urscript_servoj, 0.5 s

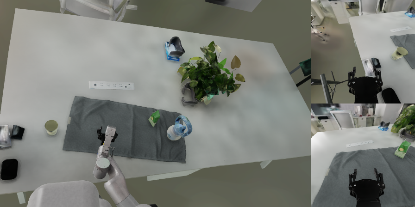R joints -9 15 -28 -113 30 23 -53, 453 -216 89, 87 -27 -42, -30 -95 0, 69. L joints 4 15 -24 -115 14 56 -53, 462 324 120, 77 -24 -60, -28 -96 2, 70. Camera 15 14 1236, 43 -39 -82, -19 -92 34
servoj([-0.1539, 0.2581, -0.4895, -1.9694, 0.5163, 0.4014, -0.9258]) # right
rq_move(3) # right
servoj([0.0736, 0.2612, -0.4182, -2.0078, 0.2464, 0.9704, -0.9300]) # left
rq_move(0) # left

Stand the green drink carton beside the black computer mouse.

servoj([-0.1270, 0.2383, -0.1691, -1.9068, 0.5943, 0.4339, -0.9514]) # right
rq_move(0) # right
